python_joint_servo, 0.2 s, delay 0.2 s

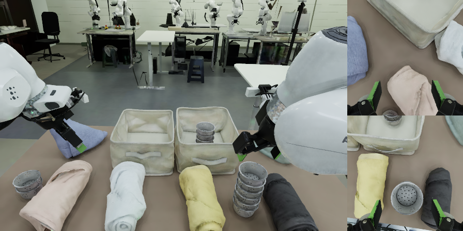R joints 13 -51 18 -159 9 132 14, 344 -228 205, 41 7 -91, 17 -99 0, 87. L joints -17 -26 8 -152 -16 145 46, 451 295 146, 29 -29 -91, -70 -72 0, 86. Camera -103 -22 562, 88 2 -48, 3 -100 2
right.servo_j([0.225, -0.882, 0.308, -2.780, 0.149, 2.309, 0.253])
right.gripper.move(0.087)
left.servo_j([-0.302, -0.454, 0.136, -2.658, -0.286, 2.530, 0.806])
left.gripper.move(0.086)

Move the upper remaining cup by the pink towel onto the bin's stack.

left.servo_j([-0.250, -0.562, 0.233, -2.775, -0.259, 2.529, 0.937])
left.gripper.move(0.087)
